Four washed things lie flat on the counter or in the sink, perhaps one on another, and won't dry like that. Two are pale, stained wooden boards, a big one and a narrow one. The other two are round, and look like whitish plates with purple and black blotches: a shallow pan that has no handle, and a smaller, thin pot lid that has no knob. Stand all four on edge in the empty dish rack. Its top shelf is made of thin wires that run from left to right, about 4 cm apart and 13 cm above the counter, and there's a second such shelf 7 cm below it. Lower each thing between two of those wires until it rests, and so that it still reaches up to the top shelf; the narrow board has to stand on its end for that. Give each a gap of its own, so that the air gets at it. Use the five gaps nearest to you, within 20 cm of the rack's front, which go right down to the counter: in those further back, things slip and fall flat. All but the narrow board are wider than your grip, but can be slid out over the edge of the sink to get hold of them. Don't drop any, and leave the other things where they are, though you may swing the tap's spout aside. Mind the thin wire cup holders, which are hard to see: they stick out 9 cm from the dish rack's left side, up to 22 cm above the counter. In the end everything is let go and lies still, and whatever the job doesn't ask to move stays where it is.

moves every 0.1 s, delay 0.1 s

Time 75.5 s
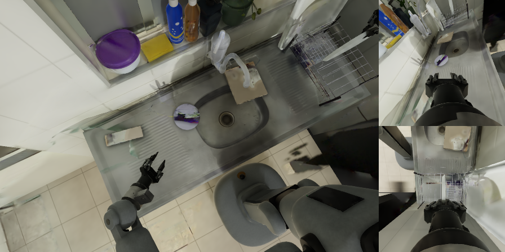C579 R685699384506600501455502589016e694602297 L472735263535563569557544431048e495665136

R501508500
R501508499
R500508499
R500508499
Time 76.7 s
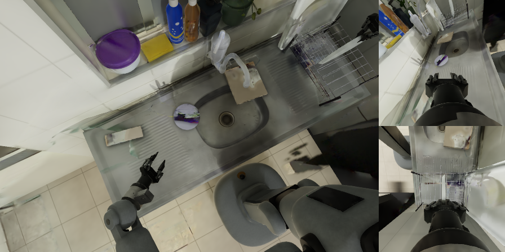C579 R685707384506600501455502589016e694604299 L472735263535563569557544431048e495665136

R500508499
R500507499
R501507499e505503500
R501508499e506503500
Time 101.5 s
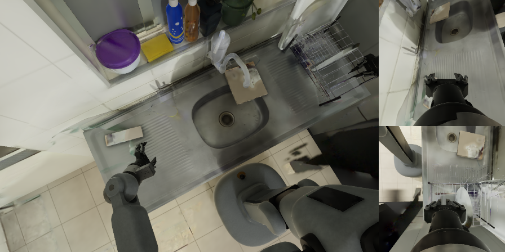C579 R685723352492600503456494590018e723605277 L459741271516585550545539419082e485644157

R474475489504500503500e507493482 L490506505494500506500
R482483492503500502500 L493503503496500504500
R481483492502499503500 L493505502496500504500
R477480490503500503500 L491505504494500506500
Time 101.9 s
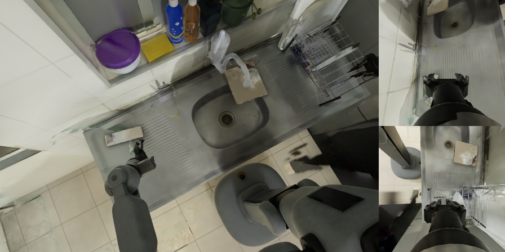C579 R677715349488599508456488589018e725602271 L456743273510589544542536417087e484639163

R474475489504500503500 L490505506494501506500
R481483492503499502500 L493504504496501504500
R481484493503500503500 L491505503495500505500
R476482491503500504500 L489505506494500507500
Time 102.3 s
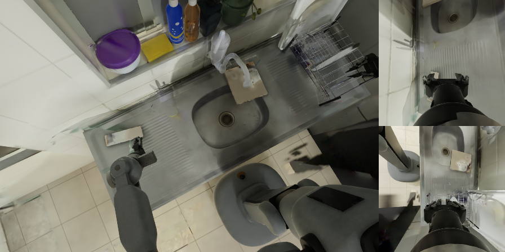C579 R668707345484598512457483589018e726600266 L453745274504593538539533414087e483635171

R477482492504499503500 L490504507494500506500
R474487492504499505500 L488506506493500507500
R469490490504499507500 L485507508492500509500
R466498490504498509500 L484507511491501509500
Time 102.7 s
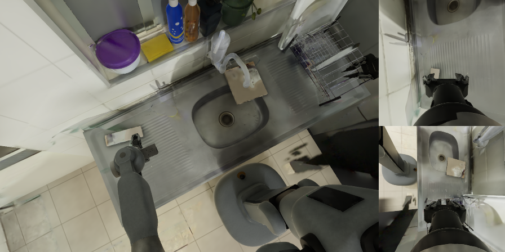C579 R658701343478596517458475587018e728600263 L448747277494596528536529411087e484632181

R465505491504497510500e516520501 L483507510491501509500
R467514491503497511500e517527506 L482506510491500510500
R468519493503497512500 L484507510491500510500
R473525494502497511500 L484507510491501510500
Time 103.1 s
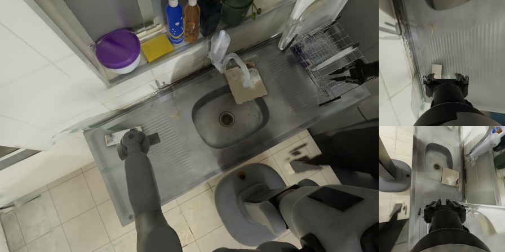C579 R645703341463590522460463584018e733607264 L442750281481597516532522408087e486629197

R476528494502496510500 L483507509491501510500
R477530495502497510500 L482507509491500510500
R477530494502498509500 L482507509491500509500
R477530494502498508500 L482506509491500509500
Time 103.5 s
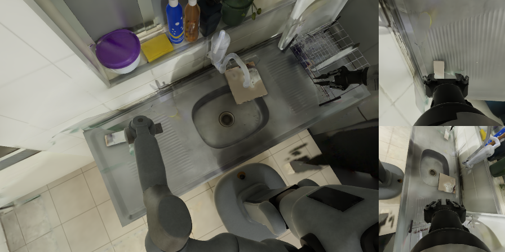C579 R635713340450583525463453580018e738618268 L436753285469595504529514405087e490631213

R477530493503498507500 L481506509491500510500
R476529494505500506500 L482506509491500510500
R476529493505501505500 L482506509491500510500
R475528491506501503510 L481505510491500511500
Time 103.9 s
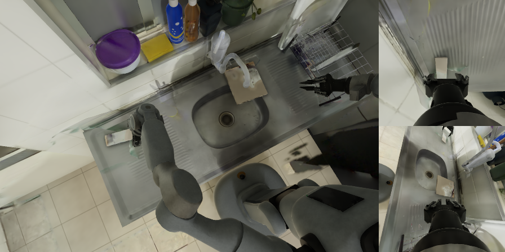C579 R625724340442575531467444576018e739629274 L430756289457590492527505404087e495636227

R476528492507502502510 L481506510491501511500
R475529489507503500515 L488503507495500506500
R476531489508504498510 L494500502
R474530487509503497513 L496497500
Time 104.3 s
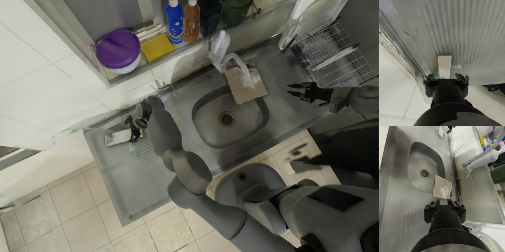C579 R616734340442569544473434570031e732634285 L425758291447583484527498404087e501645238

R475531486509504497509
R474531486510505497513
R474531485510505496509
R473531485509504496513e421523545
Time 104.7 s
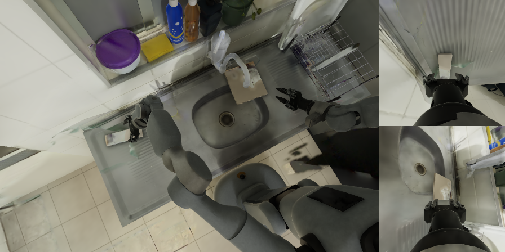C579 R607744338450563560476424560046e712638304 L424758292447583484527499404087e501645238

R473530488509505497509e401514541
R482518492507501497506
R485517492505500497509
R488517498507504498508e450520509
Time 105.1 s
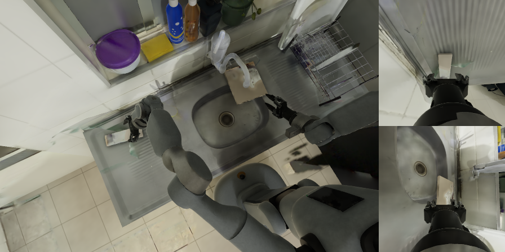C579 R598753335456557569477418553057e684646317 L424758292447583484527499404087e501645238

R483518495507503498506e446522507
R488511496504500498500
R492508502
R494507506e474494500
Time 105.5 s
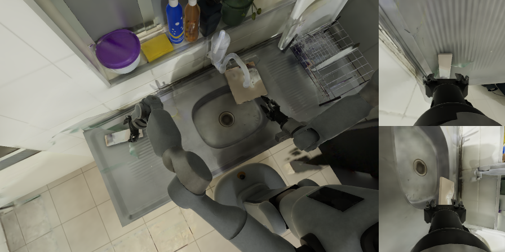C579 R594759334460553575477415548063e668652320 L424758292447583484527499404087e501645238

R494507506501501500500e468491499
R494504506
R495504506
R497505505e475492497
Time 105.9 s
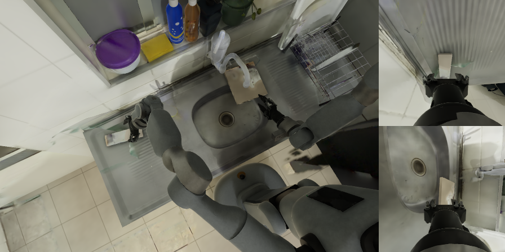C579 R592761336460552576478415547063e661650319 L424758292447583484527499404087e501645238

R497506504501500499500e468490496
R495502505
R498502504
Re493498499
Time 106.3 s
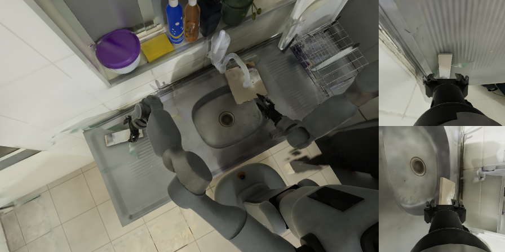C579 R591763338461552576477414546063e652648318 L424758292447583484527499404087e501645238

Re494498499
hold
hold
hold
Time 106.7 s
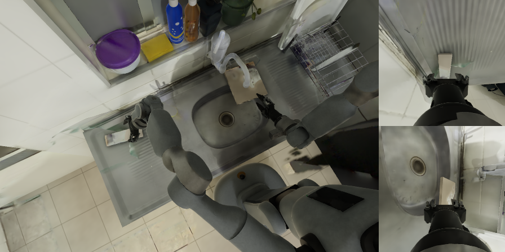C579 R591763338461552576477414546063e651648318 L424758292447583484527499404087e501645238

R498504507 L494508498
R495508514 L488516496
R493509516 L488518496
R494508513e488502498 L490514497
R494508512e487502497 L492510500
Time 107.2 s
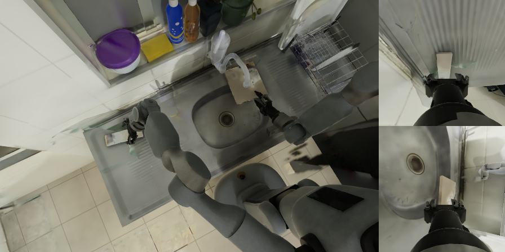C579 R589766343461552576477414546063e650648318 L420763289447583483527498404087e501650238

R494508512 L494509501
R494507513 L495509501
R494508511 L495509502
R496505507501500501460 L497506502501501500460
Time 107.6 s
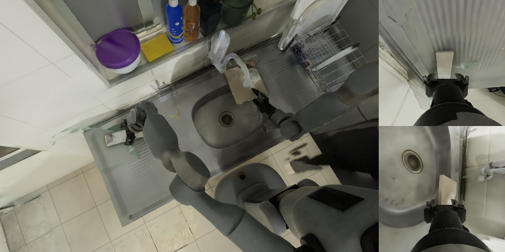C579 R586768348461552576477414546063e647649317 L417767289447583483527498404087e501655238

R498502502501500501460 L500502503501501500460
R500501499500500500460 L502500502500500500460
R500502499499500499462 L501500501500500500460
R500502498499500500462 L500500501500500500460
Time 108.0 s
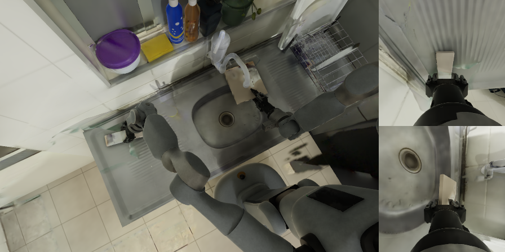C579 R586769350461550577478414545039e646650317 L417768289447583484527498404058e502656238

R500502498499500500462 L500500502500500500460
R500502499 L500500501500500500460
R500488499 L502490501
R500474498 L503480500
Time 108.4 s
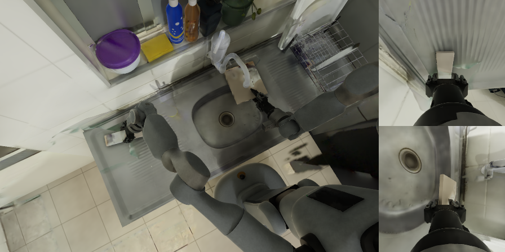C579 R586768350461551577478414546039e647648317 L417768289448584484527498404058e501655238

R500457499500500500463 L505467497
R499449498500499500467 L508462492
R499446497499499500472 L513462492
R500446497499500500478 L515462492
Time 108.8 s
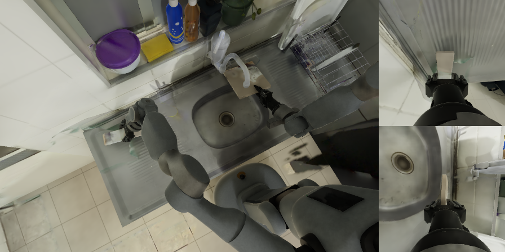C579 R586751350461551577477414545021e650635316 L420754289447584485527499404058e500643235

R500467498500500500482 L509478494e501474493
R497485500501500501484e498487495 L503494496
R499497500501500501484e495496498 L500503496
R498497500501499501484
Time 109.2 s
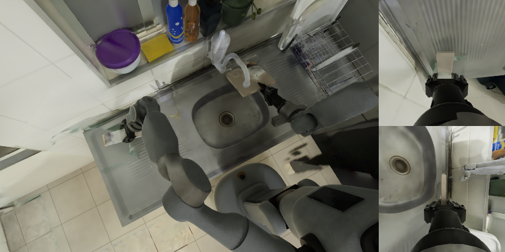C579 R586742349462552576477415547017e654623313 L423747287447584484527499404058e499633232

R498496501
R498496501
R498497501
hold
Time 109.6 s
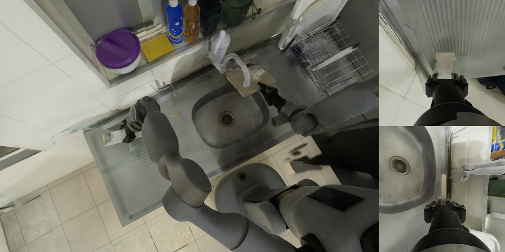C579 R586741349461552576477414546017e654621313 L423747287447584484527499404058e499633232

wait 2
R507478494497496498490 L520487501501501497490
R516457488495492495490 L541474501502501493490
R522442488495492494490 L552468503503501491490
R523443487494492494490e537424444 L552471502502501490490
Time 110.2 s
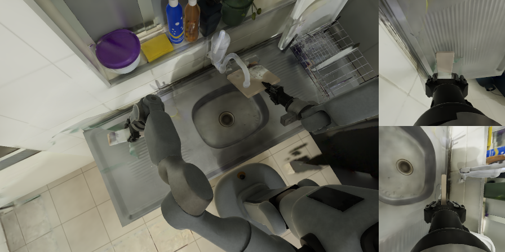C579 R589731345458558570469418549017e661608305 L432740287452587486526499403058e499625228

R522442487494492494490e540430435 L553472501502502490490
R523442489495492494490 L551469502502502491490
R523442489495492495490 L552469502502502491490
R523443490495493495490 L552470502502502491490
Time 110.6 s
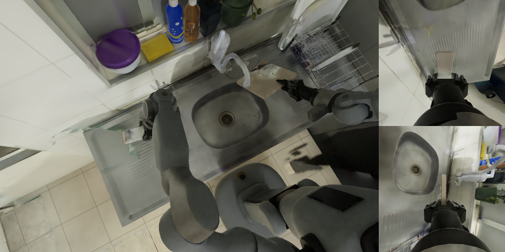C579 R598710338455569557455427552017e678583281 L453728288464593489524498403058e500613220

R525444493496494495490 L551470502502501491490
R526446496496495495490e546492442 L551469502503501491490
R529450500496496496490e543500452 L551469502503502491490
R529453502496497497490 L551468502502502491490
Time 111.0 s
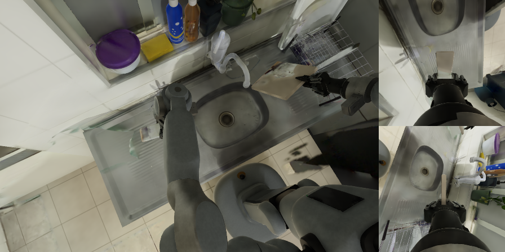C579 R608690333456577546443437553017e695574255 L473715288476597492522498403058e502605213

R533458504497499496490 L547471502502502491490
R535460506497500495490 L543473502502501492490
R534467507497502496490 L536480501502501493490e511483493
R532473509498503497490e517508486 L531484501502501494490e512483495
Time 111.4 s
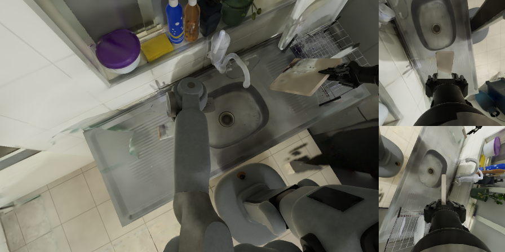C579 R621675332461583539437445555017e705575241 L492704289488599495521498402058e504600207

R523482507498502498490e514507493 L519490499501501497490
R522485507498502498490 L522492499500501496490
R528485507498503497490 L531491499501501493490
R534484510498504497490 L536491501502502492490
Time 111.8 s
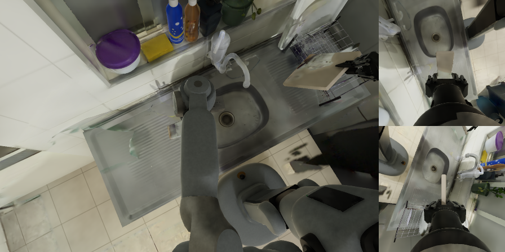C579 R631668334466586537436450558017e709577237 L502700289495600497519498402058e507595206

R534485511498504497490 L536493499502502492490e506492495
R535488512499505497490 L537497498501502491490e506492497
R535490513499506497490e509505498 L535498498501502491490
R535492512499506497490e509506500 L535503498501502491490
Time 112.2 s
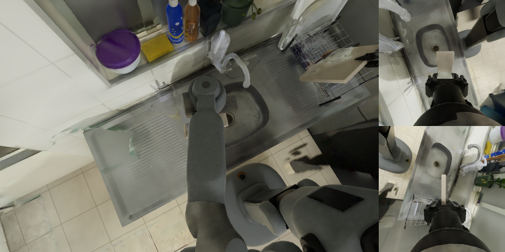C579 R645664338472589537436455562017e711578234 L516698289508600499517498401058e508594204

R534492513499506498490 L537504498502502490490
R535493513499506498490 L537506497501502490490
R535494513499507497490 L536505498501502490490e497504500
R535495513498507497490 L537505499501502490490e497503501
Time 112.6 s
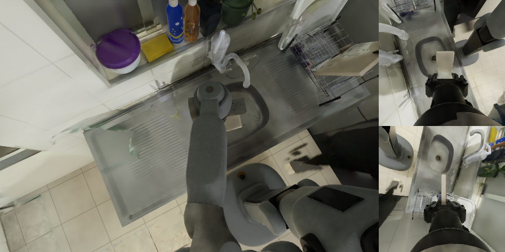C579 R659661342479590537440458568017e713580234 L531700288521598501514498401058e506596203

R536495513498506497490e504503505 L536505499501502490490
R536495513499506497490e505504505 L537504500501502490490
R535495513499507497490 L537503501502502490490
R535496512499507497490 L537502502502502490490
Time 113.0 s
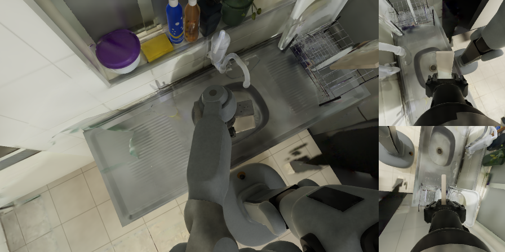C579 R673659347486592537443462573017e714580235 L545702289535594502512498401058e504598204

R536497513498506497490 L537502502501502490490
R535501513496506497490 L537501504501502490490
R535504515496507497490 L537500505501502490490
R531512516494506498490e501504526 L537499506501502490490
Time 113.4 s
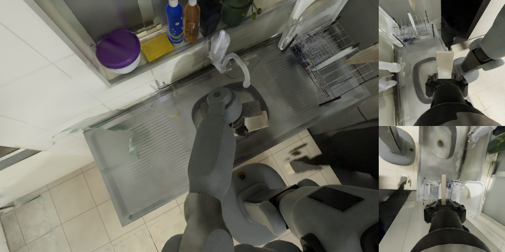C579 R684659351493593535447466578017e714580238 L558702290546589503510498401058e502601207

R528517517492506498490e500506533 L537499506501502490490
R519525516489505499490 L536499506502502490490
R512529516489503500490 L536500506502502491490
R504532514488502502490 L537500505501502491490
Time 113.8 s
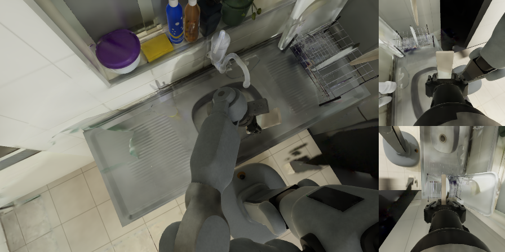C579 R696667358498597524453478585017e713583252 L574702294560580504508499400058e501606212

R500534512488502502490 L537499505501502490490
R498531512489501501490 L533499505501502491490
R498527509491501501490e483507534 L528499504501502493490
R498521507493501501490e483505527 L523498504501501494490
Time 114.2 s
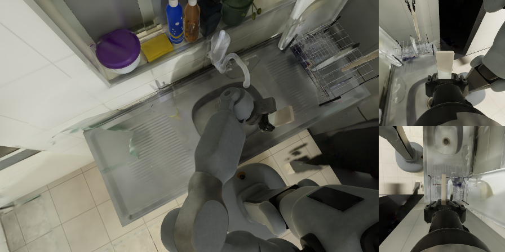C579 R695680363495600508454490588017e710587268 L588703296569572503505499400058e501610218

R501511504496501500490 L513498503501501496490e497509505
R501509503496501500490 L505499501
R499509503496501500490 L501498500
R500511502496500500490e488503515 L500498500
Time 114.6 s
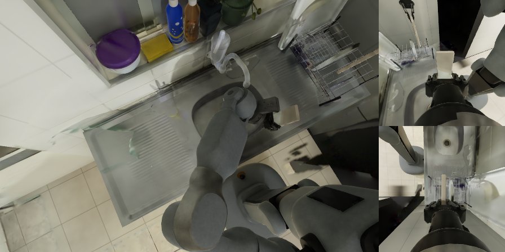C579 R695684365494600503455495589017e706588275 L592703297572569503504500400058e501612220

R500509501496500500490e487501513 L500498500
R501507502497501500490
R501507502497501500490
R500507502497500500490
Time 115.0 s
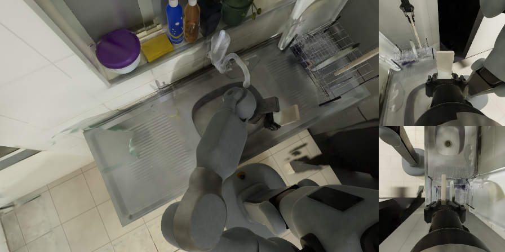C579 R694688366494600499455498589017e703590280 L592702297572569503504500400058e501612220

R500507501497500500490
R500504500
Re494499503
Re494498502
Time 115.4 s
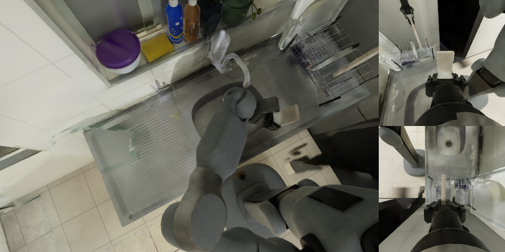C579 R694690366493600496455501589017e702592283 L592702297573569503504500400058e501612220

hold
hold
hold
hold
hold
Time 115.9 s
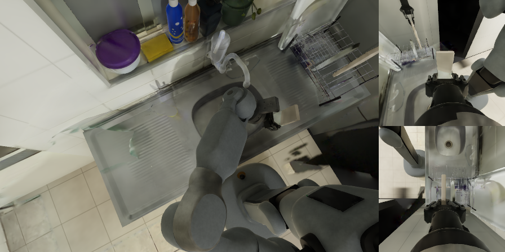C579 R694690366493600496455501589017e701591283 L592702297573569503504500400058e501612220

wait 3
R500513500
R500527500
R500535498
R501536496
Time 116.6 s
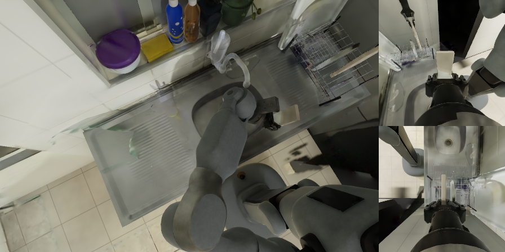C579 R694696367494600496455501589017e700592285 L592702297573569503504500400058e501612220

R501535497
R501536497
R501536497
R500534497
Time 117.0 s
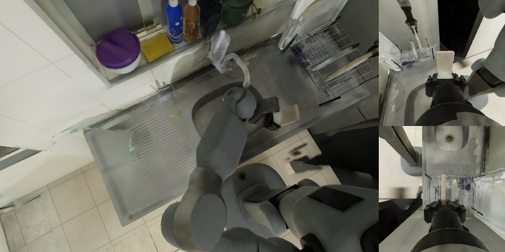C579 R694710367494600496455501589017e701596288 L592702297573569503504500400058e501612220

R500522498e507511506
R500518498e507510505
R498518500
R499519499
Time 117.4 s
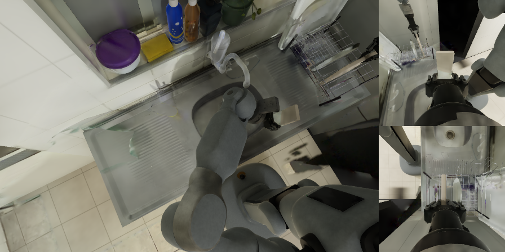C579 R694719367494600496455501589017e702600291 L592702297573569503504500400058e501612220

R500515498
R499512499
R499510500
R499510499
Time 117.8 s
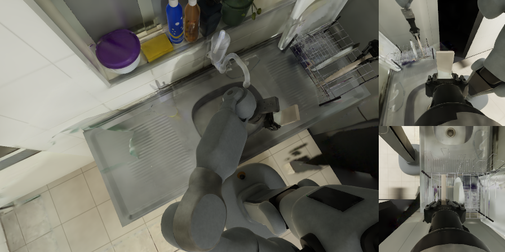C579 R694724366494600495455501589017e702602293 L592702297573569503504500400058e501612220

R500509499
R499509499
R499509499
R499507499
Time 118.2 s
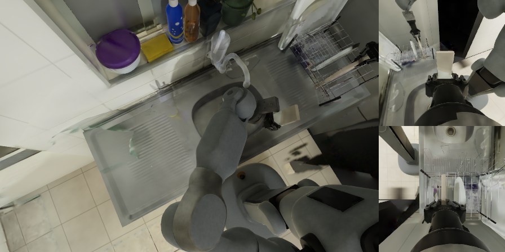C579 R694727366494600495455501589017e702603294 L592702297573569503504500400058e501612220

R500504499
hold
hold
hold
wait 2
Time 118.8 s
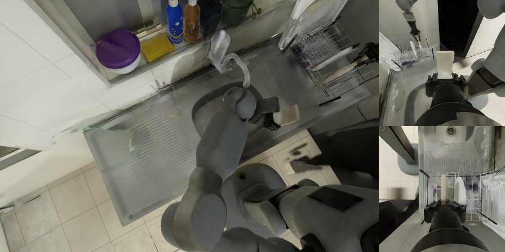C579 R694728366494600495455501589017e702604295 L592702297573569503504500400058e501612220

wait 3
R500500499499501500522
R500500499499501500522
R500500500500500500519
R499499501500500500506
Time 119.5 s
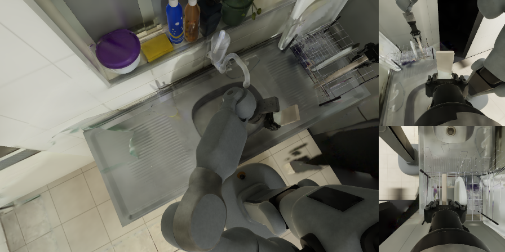C579 R694729366494600495456502590034e702604295 L592702297573569503504500400058e501612220

hold
hold
hold
R499477499
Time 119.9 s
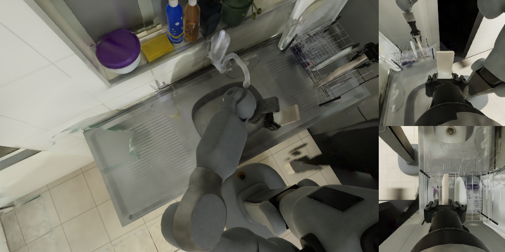C579 R694728366494600495456502590037e702603294 L592702297573569503504500400058e501612220

R498454497500499500500
R485450489503494500500
R473459476503491500500
R466466464502489501500
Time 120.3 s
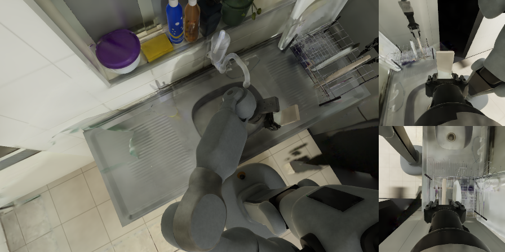C579 R691713363494600496452500588037e703596287 L592702297573569503504500400058e501612220

R466466464502488500500e507474462
R466466463502488500500e507478462
R463466464503488501500
R464466464503488500500
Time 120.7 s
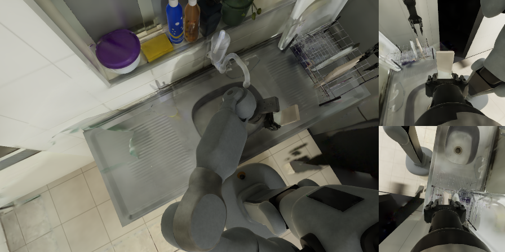C579 R677700349494600498438497579037e704586272 L592702297573569503504500400058e501612220

R465467464502488500500
R463467466502488500500
R462467467503488500500
R461467469503488500500e500491472
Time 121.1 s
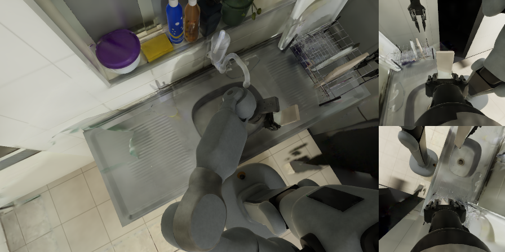C579 R663686336494600501427495568037e702579259 L592702297573569503504500400058e501612220

R461467470503487500500e500493475
R459468473503487501500
R458469474503487501500
R465475479503489501500
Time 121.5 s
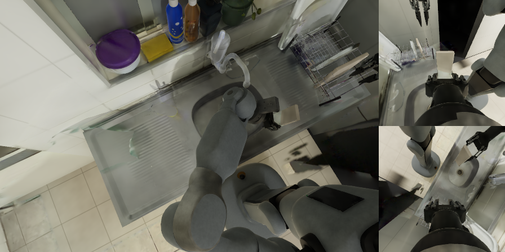C579 R646673324492600503416492554037e701575250 L592702297573569503504500400058e501612220

R471480483503491500500
R473484484502491500500
R471486483502491500500
R470489483502491500500
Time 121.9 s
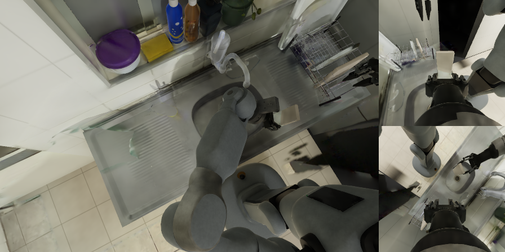C579 R634665317490599505410489542037e698573245 L592702297573569503504500400058e501612220

R470491483503490500500
R470497482503490500500
R469502481503490501500
R470508481503489500500
